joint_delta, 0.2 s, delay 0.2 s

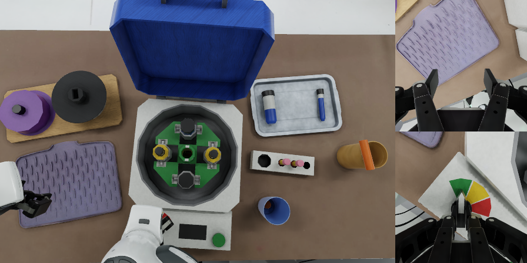R joints 66 9 -6 -112 2 122 20, 282 114 123, -2 2 -100, 63 -77 -3, 15. L joints -8 -29 -2 -129 -1 101 19, 400 359 272, -1 0 -100, -44 -90 0, 65. Camera 444 9 851, 16 -2 -99, 0 -100 2

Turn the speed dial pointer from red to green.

R498506506508484493493485 L500500500500500500500501
